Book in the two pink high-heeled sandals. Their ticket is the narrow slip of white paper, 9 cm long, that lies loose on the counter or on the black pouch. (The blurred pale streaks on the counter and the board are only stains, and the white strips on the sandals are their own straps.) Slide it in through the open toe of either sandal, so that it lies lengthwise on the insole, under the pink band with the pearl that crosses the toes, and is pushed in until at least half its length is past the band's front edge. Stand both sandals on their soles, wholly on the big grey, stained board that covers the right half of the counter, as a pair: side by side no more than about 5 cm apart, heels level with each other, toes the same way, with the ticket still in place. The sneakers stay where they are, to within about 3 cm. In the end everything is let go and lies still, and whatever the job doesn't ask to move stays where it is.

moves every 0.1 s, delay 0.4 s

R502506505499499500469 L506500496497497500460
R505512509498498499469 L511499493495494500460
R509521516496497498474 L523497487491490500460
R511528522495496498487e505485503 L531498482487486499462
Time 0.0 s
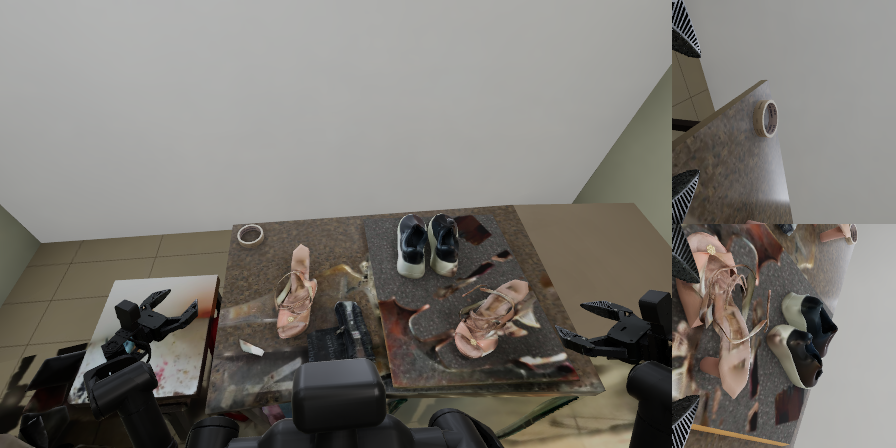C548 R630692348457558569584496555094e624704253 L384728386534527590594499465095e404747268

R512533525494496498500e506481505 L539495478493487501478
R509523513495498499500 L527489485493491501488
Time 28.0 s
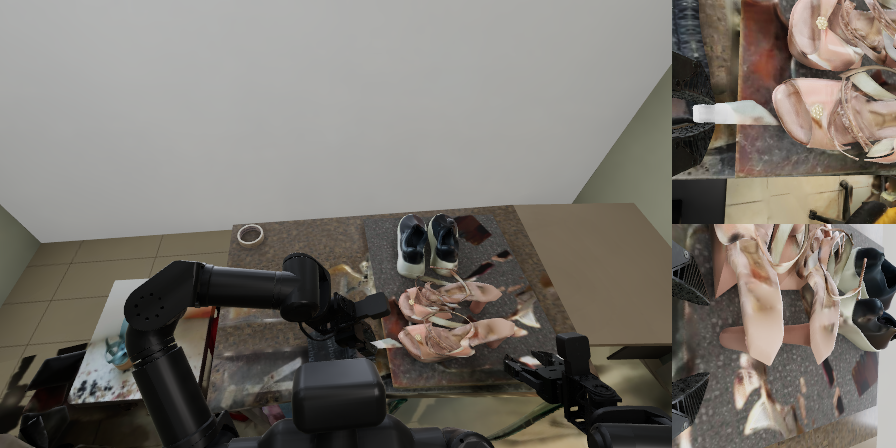C548 R612719334492571570599499512063e605689217 L525727342549587506511500401018e419641326

L528501503
L523501502
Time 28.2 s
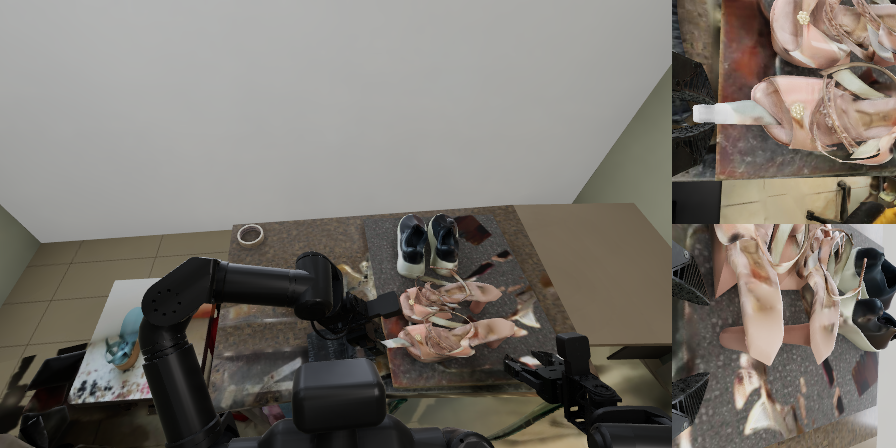C548 R612719334492571570599499512063e605689217 L531728342549587506511500401018e426641328

L517500502
L513500501e511508506
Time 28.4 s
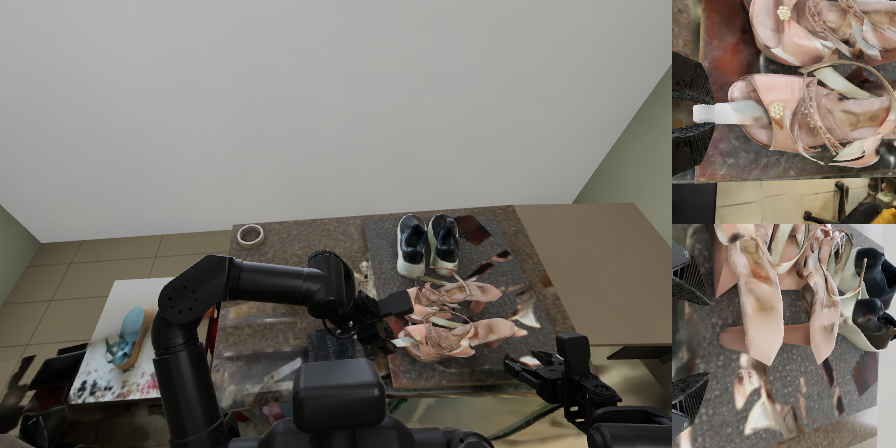C548 R612719334492571570599499512063e605689217 L537728343549587506511500401018e432640329

L507500500e505508505
L504500499
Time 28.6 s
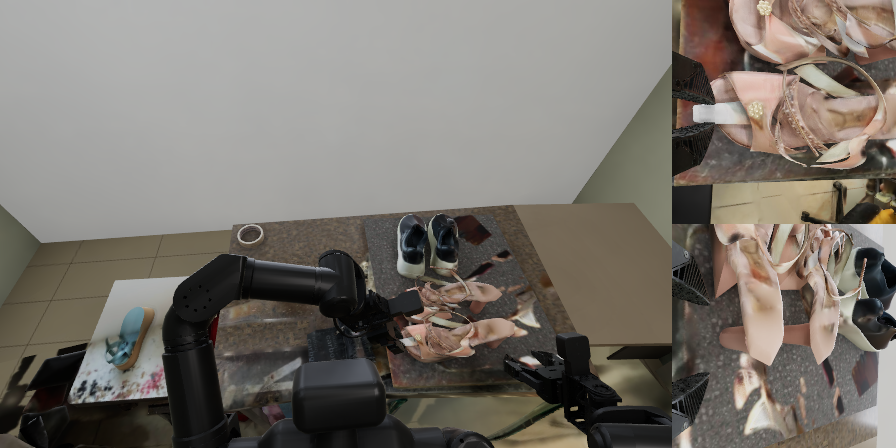C548 R612719334492571570599499512063e605689217 L543728344549587506511501401018e437640330

hold
hold
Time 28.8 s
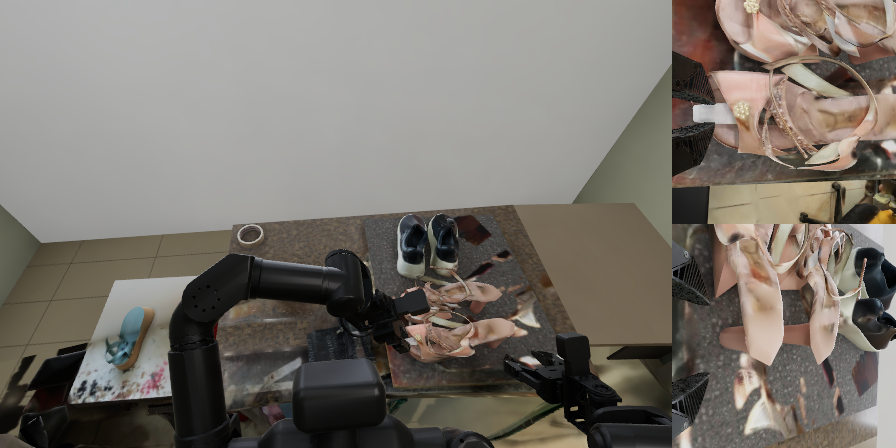C548 R612719334492571570599499512063e605689217 L546728344549587506511501401018e440641330

hold
L501501499500501500514
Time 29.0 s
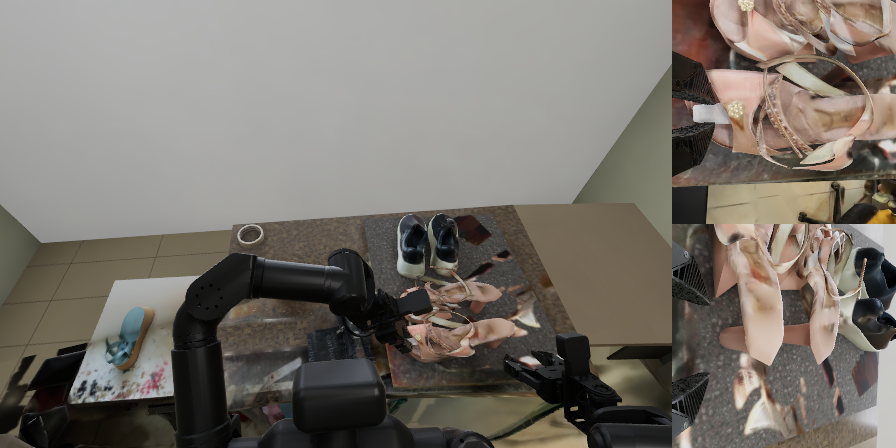C548 R612719334492571570599499512063e605689217 L547728344549587506511500401018e441642331

L500502499500501500510
L499502499500500500507
hold
L491496499e490504502
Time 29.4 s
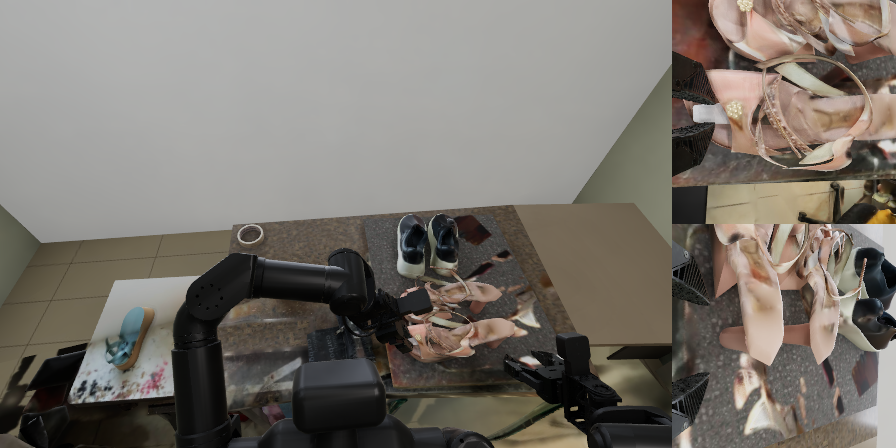C548 R612719334492571570599499512063e605689217 L547728344549587506511500401019e441642331

L484492498e482503500
L474486497
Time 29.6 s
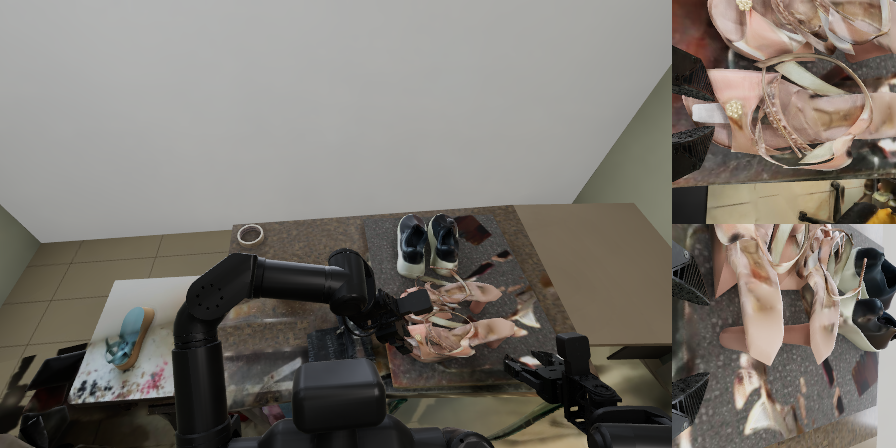C548 R612719334492571570599499512063e605689217 L547728344549587505510500401026e441643331

L467482495
L459478495
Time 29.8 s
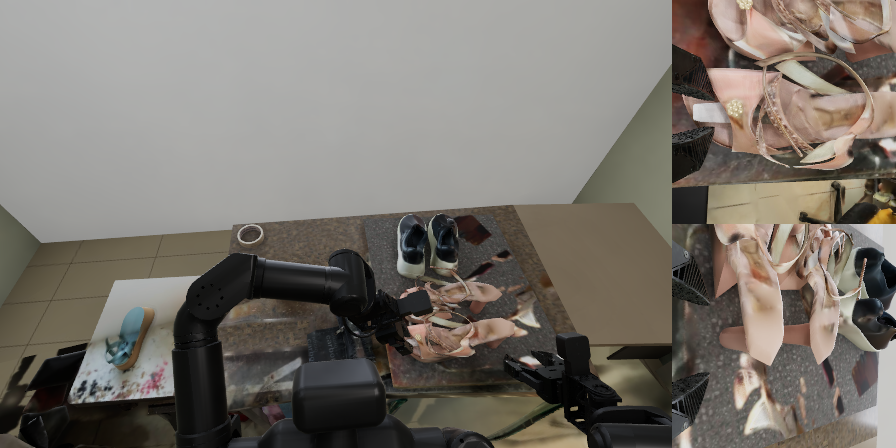C548 R612719334492571570599499512063e605689217 L546728344549587506510501401026e440643331

L455478494
L459481496
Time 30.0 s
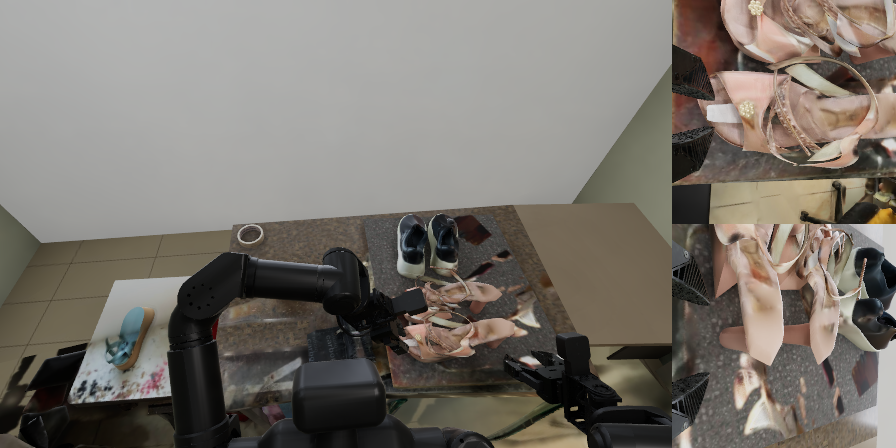C548 R612719334492571570599499512063e605689217 L542727343549587505510500401026e436643331

L465484497
L475488497
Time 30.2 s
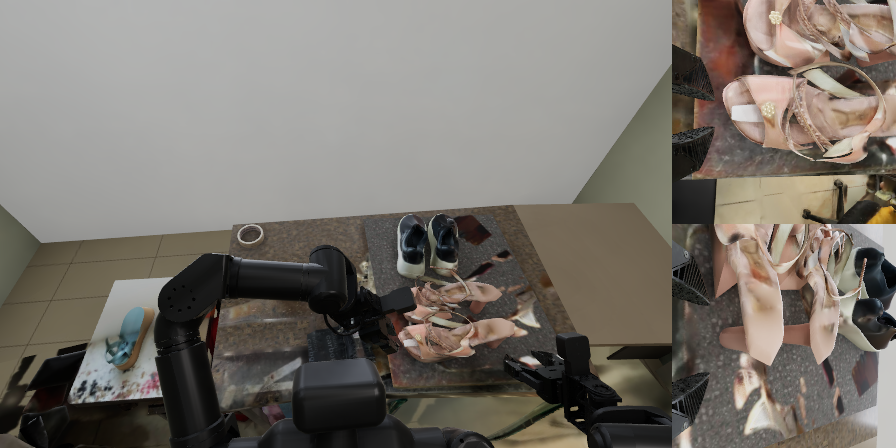C548 R612719334492571570599499512063e605689217 L535723343549587505510500401026e428642329

L483492498
L492496499
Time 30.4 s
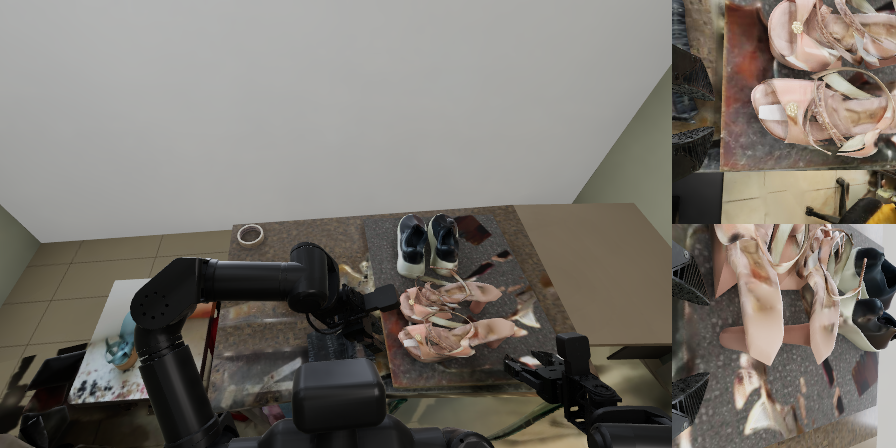C548 R612719334492571570599499512063e605689217 L525719342549587505510500401026e420641326

L498498500
hold
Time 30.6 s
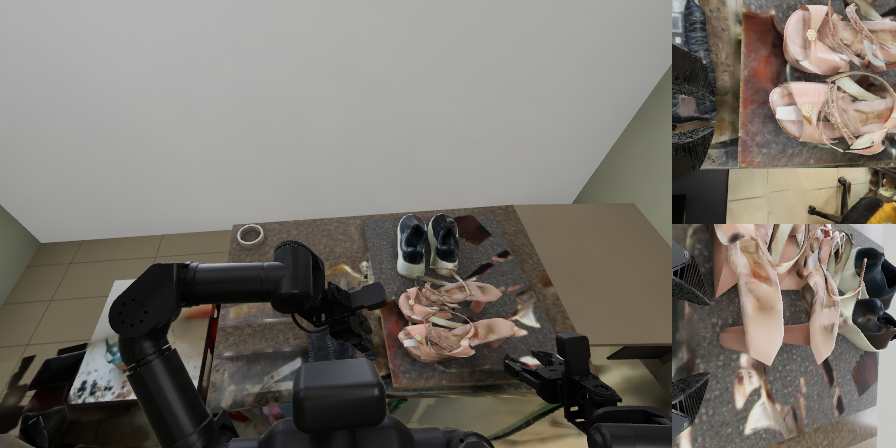C548 R612719334492571570599499512063e605689217 L519716341549587505510500401026e414641323

hold
hold
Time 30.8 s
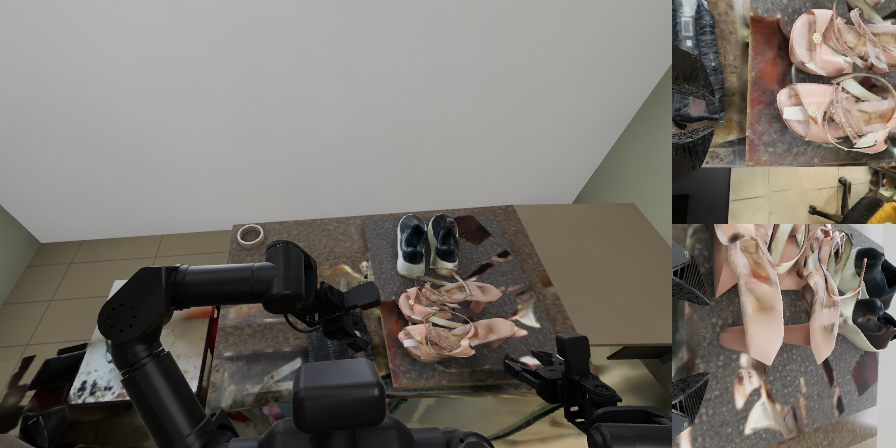C548 R612719334492571570599499512063e605689217 L516715341549587505510500401026e411641322

hold
hold
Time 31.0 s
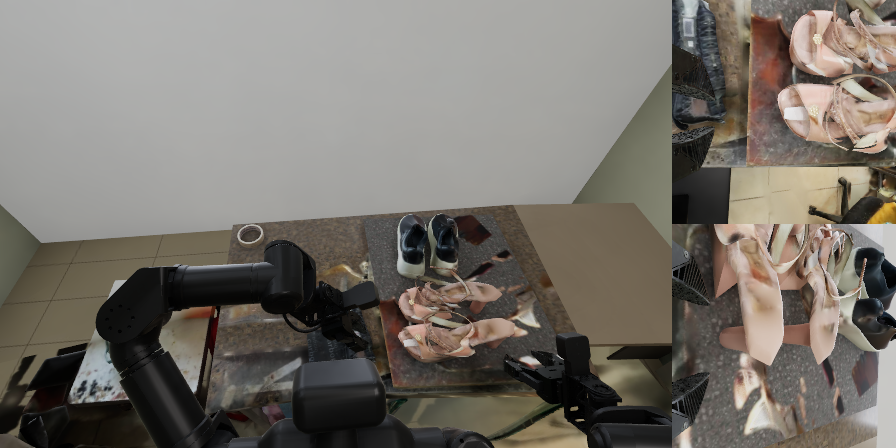C548 R612719334492571570599499512063e605689217 L516715341549587505510500401026e410641322

hold
hold
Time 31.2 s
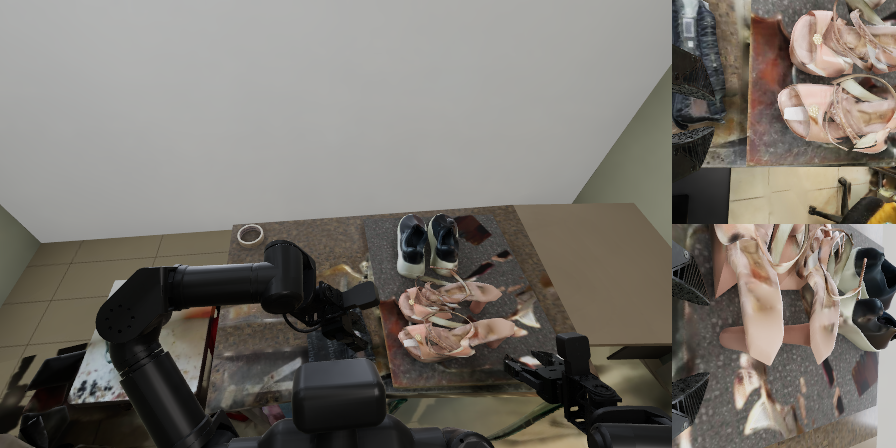C548 R612719334492571570599499512063e605689217 L516715341549587505510500401026e410641322

hold
hold
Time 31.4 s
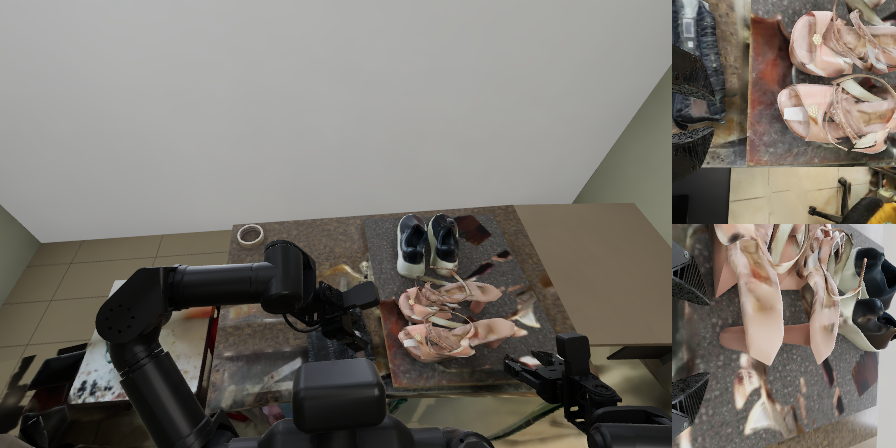C548 R612719334492571570599499512063e605689217 L516715341549587506510500401026e410640321

hold
hold
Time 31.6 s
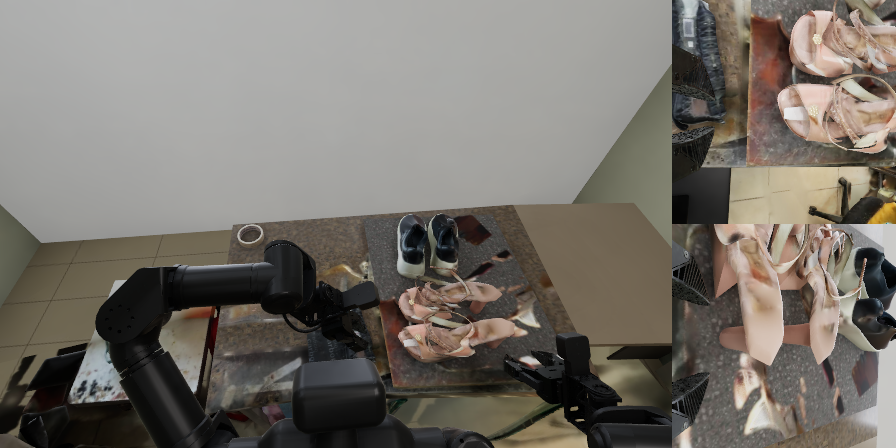C548 R612719334492571570599499512063e605689217 L516715341549587506510500401026e410640321

hold
hold
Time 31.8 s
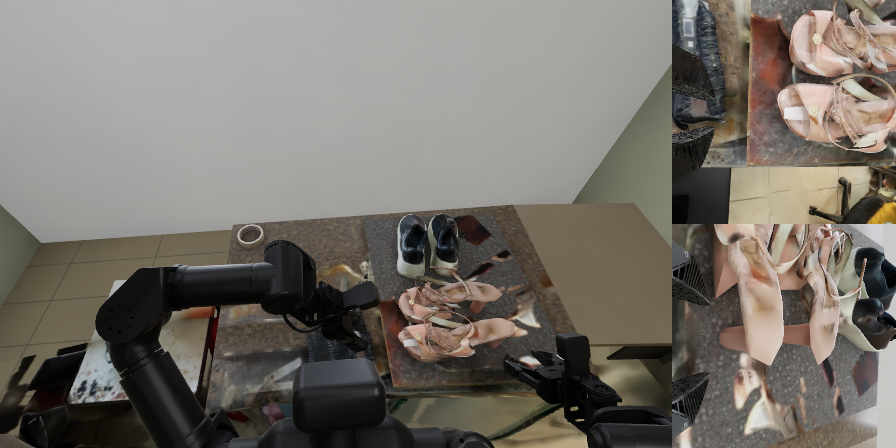C548 R612719334492571570599499512063e605689217 L516715341549587506510500401026e410640321

done
